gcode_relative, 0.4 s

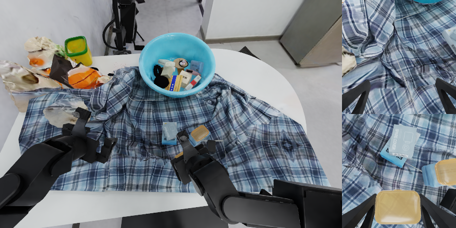R 349 -21 63, 51 26 -82, 48 -88 2, 63. L 400 245 115, 63 -23 -74, -36 -93 0, 100. Base. Camera 219 24 569, 50 0 -87, 0 -100 0

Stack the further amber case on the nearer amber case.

T1 G91 G1 X-0.5 Y0.5 Z3.4 A0.6 B0.0 C0.0 S60.1
T2 G91 G1 X0.0 Y0.0 Z0.0 A0.0 B0.0 C0.0 S99.6
